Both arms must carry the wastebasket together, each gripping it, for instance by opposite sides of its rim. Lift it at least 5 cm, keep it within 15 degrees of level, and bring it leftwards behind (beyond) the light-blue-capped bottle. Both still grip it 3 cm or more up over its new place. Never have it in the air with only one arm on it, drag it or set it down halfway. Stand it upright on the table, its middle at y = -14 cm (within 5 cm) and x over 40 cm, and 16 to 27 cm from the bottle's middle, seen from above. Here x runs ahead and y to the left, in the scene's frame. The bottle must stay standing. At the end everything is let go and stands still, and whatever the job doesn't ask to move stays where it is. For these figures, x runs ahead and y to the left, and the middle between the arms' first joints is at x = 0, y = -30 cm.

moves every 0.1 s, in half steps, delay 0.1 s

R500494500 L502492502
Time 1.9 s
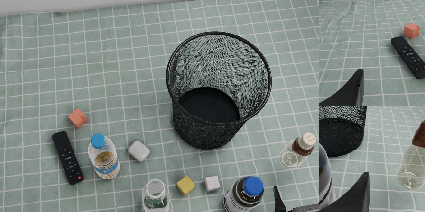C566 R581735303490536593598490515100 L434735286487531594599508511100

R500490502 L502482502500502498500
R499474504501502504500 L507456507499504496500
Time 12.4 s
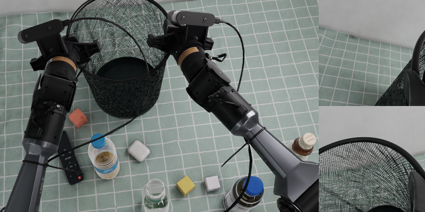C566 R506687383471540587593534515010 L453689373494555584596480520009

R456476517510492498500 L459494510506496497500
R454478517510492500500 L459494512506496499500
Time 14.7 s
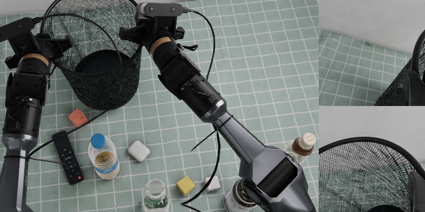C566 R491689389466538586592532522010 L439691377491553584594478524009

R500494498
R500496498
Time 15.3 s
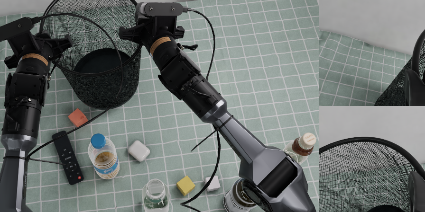C566 R491688389466537586592532522010 L439691376491553584594478524009

L500506500
L500504500
R498520498 L498522500
R498536500 L498540500
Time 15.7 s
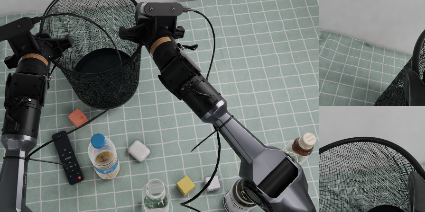C566 R491688389466537586592532522010 L439691376491553585594478524009

R496532501 L498536502
R494534503 L496538503
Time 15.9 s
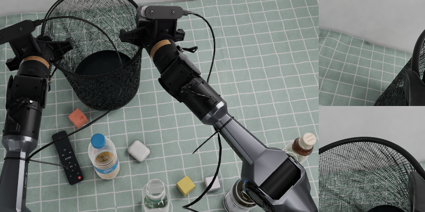C566 R491690389466538586592532522010 L439693376491553584594477524009

R496532501 L496534501
R496532501 L496536501
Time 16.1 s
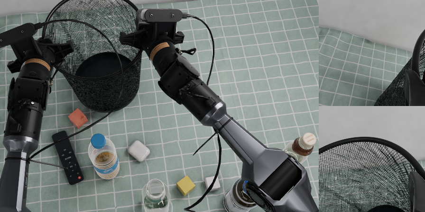C566 R491693389466538586592532522010 L439696376491553584594477524009

R496528501 L496530501
R496522501 L496524501
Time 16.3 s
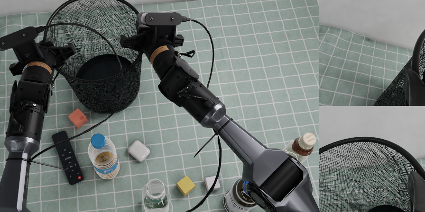C566 R491696389467538586592532522010 L439699377491553584594477524009

R498518500 L498522498
R498518500 L498524498
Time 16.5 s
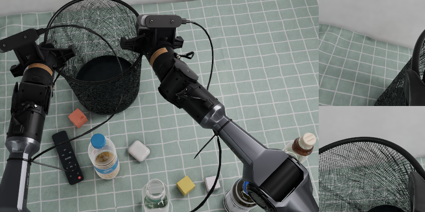C566 R491697389466538586592532522010 L439700377491553584595478524009

R498520500 L498524498
R498520500 L498522500
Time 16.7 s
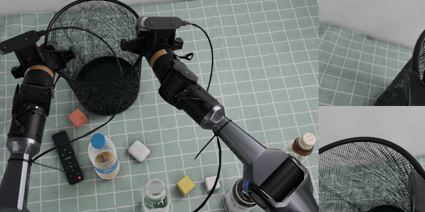C566 R491699389466537586592532522010 L439702376491553585594478524009

R498514500 L498516500
R498508500 L498512500
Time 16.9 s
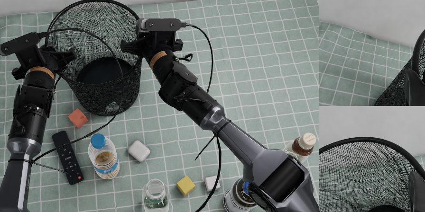C566 R491700389466537587592532522010 L439703377491552585594478524009

R498508500 L498514498
R498508500 L498512498
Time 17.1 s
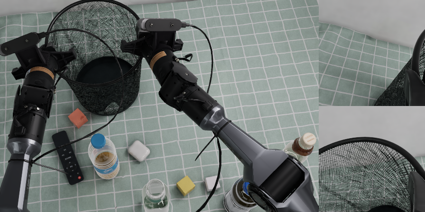C566 R491700389466537587592532522010 L439702377491552585595478524009

R500510500 L498512500
R500510500 L498514500
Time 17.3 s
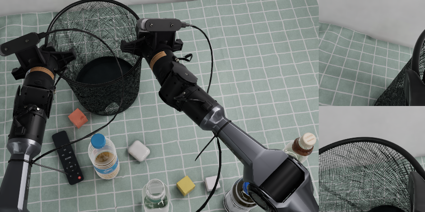C566 R491699389466537587592532522010 L439702376491552585594478524009

R500510502 L498512500
R500508500 L498512500
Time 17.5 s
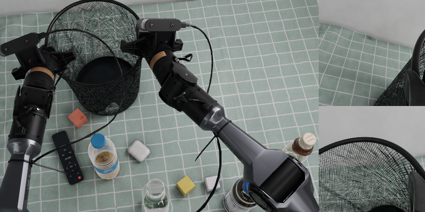C566 R491699389466536587592532523010 L439702376491552585594477524009

R500508502 L498510500
R500508502 L498510500
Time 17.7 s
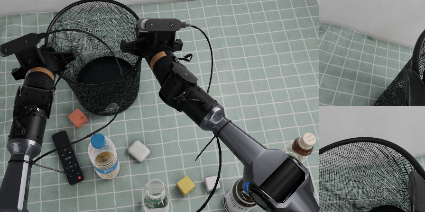C566 R491699389466536587592532523010 L439702376491552585594477524009

R500508500 L500510500
R500508502 L500508500
R500508502 L500508500
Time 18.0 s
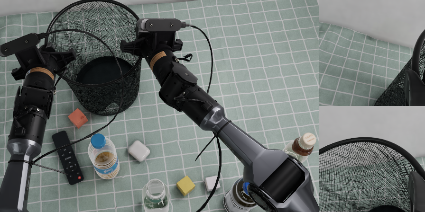C566 R491699389466536587592532523010 L439702376491552585594477524009

R500506500 L500508500
R500506500 L500508500
R500506500 L500506500
R500506500 L500506500
R500506500 L500508500
R502506502 L500506500
R500506502 L500506500
R500506500 L500506500
R500504500 L500506500
R500504500 L500506500
R500504500 L500504500
R500504500 L500504500
R500504502 L500504500
R500504500 L500504500
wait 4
R502504500498500500540 L500502500500500500540
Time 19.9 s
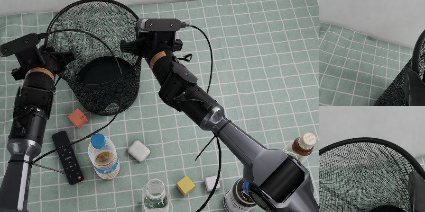C566 R491699389466536587592533523010 L438703376491552585594477524009

R502502500498500500540 L500502500500500500540
R502504502500500500527 L504496497500502500528
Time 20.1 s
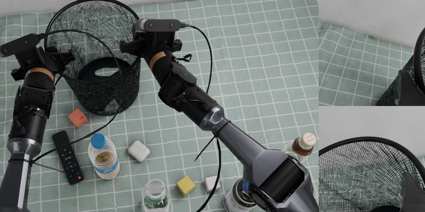C566 R490699389466536587592533523023 L438704377490552585594478525022

R505502503500500500507 L510486496502502500508
R507502505 L510484496
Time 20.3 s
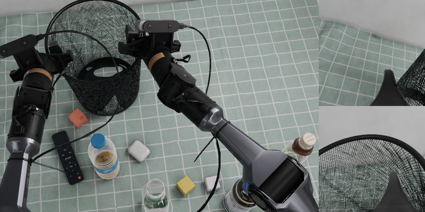C566 R490700388465537586592533523049 L436705377489553584594479526049

R507500505 L510484496
R507500505 L510486496
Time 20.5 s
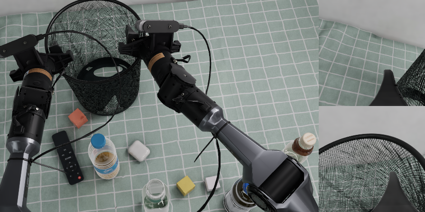C566 R490700388465537586592532523049 L436705377489553584594479526049

R509490493 L510476486
R511480480 L507466479
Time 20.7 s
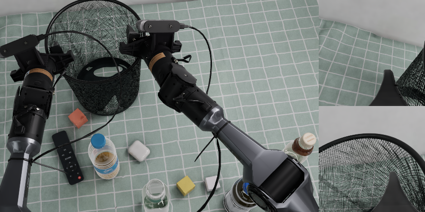C566 R490701388465537586592532523049 L437706376489554584594479525049

R518452457 L508438458
R523424440 L507412442
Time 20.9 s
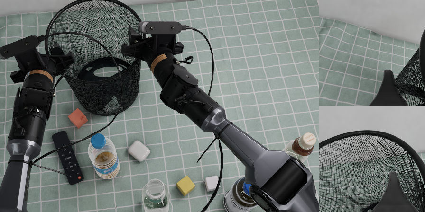C566 R492700387466538586592532523049 L437704374489554583595480525049

R523396440 L509384440
R520380444 L508368448
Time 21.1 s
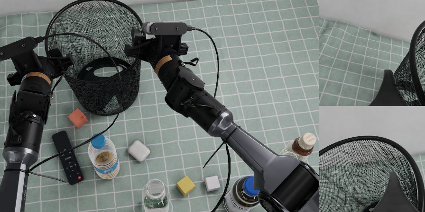C566 R494694383465537586592533523049 L438698370489555583595480526049

R513418464 L505398469
R509456478 L504440485
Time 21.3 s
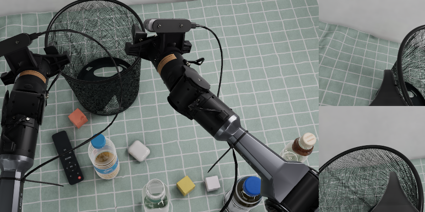C566 R495684379465536586591533524049 L438688366489554583595480525049

R504488489 L501472496
R501498494 L502482500
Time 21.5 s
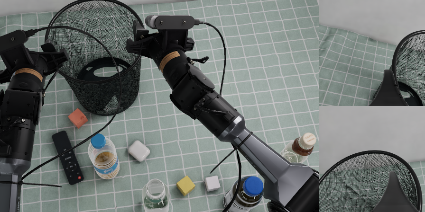C566 R495681378465536587591533524049 L439685365489554583595480525049

R499498494 L502482502
R499496494 L502480502506500497500
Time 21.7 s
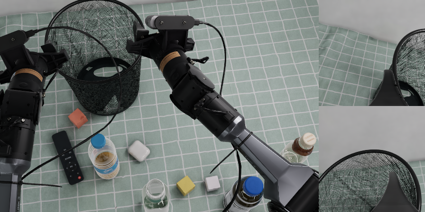C566 R495681377465536586592533524049 L439685364489555583595480525049

R499496494 L500482502
R499494496 L500488502
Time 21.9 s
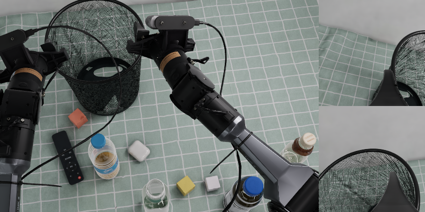C566 R496682377465537586592532523049 L439684365490554584595479525049

R499494496 L500494500
R500494498
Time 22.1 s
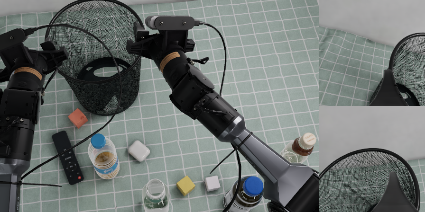C566 R496682377465537586592532523049 L439683365490553584594478525049

R500494500
hold
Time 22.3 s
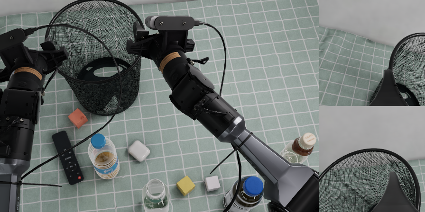C566 R495681377465537586592532523049 L439683365490553584594478525049

hold
hold
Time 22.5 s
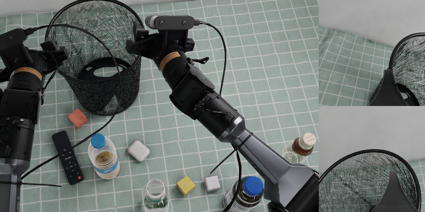C566 R495681377465536586592533523049 L439683365490553584594478525049

hold
hold
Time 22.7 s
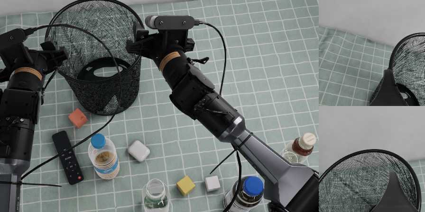C566 R495681377465536586592533523049 L439683365490553584594478525049

hold
hold
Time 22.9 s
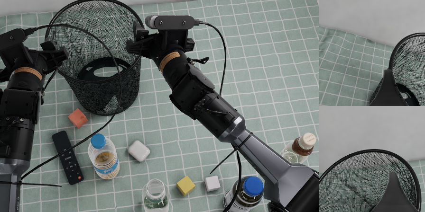C566 R495681377465536586592533523049 L439683365490553584594478525049

hold
hold
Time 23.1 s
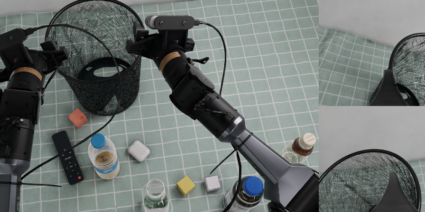C566 R495681377465536586592533523049 L439683365490553584594478525049

hold
hold
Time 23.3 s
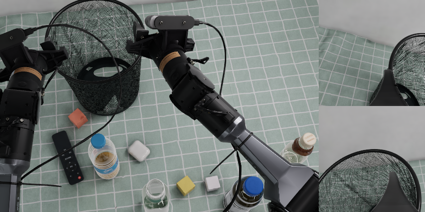C566 R495681377465536586592533523049 L439683365490553584594478525049

hold
hold
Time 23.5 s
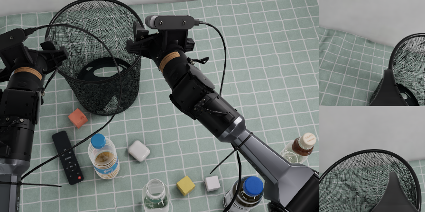C566 R495681377465536586592533523049 L439683365490553584594478525049

hold
hold
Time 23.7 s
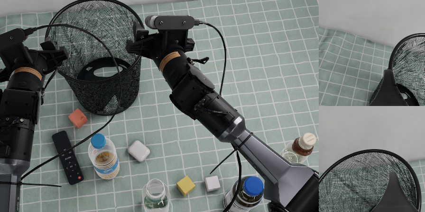C566 R495681377465536586592533523049 L439683365490553584594478525049

done
